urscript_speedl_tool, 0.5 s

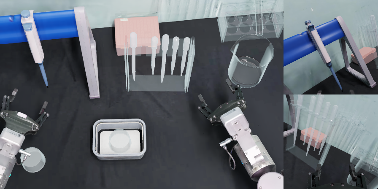R 170 953 483, -37 12 92, 86 -33 39, 63. L -255 950 460, 25 10 96, 89 35 -27, 64. Camera 1064, 0 89 45, 100 0 0

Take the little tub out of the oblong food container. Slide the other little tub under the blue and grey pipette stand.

speedl(in_tool([0.053, -0.218, -0.053, -0.06, -0.53, 0.32]), a=5) # right
rq_move(42) # right
speedl(in_tool([-0.023, 0.037, -0.161, -0.09, -0.27, -0.25]), a=5) # left
rq_move(26) # left
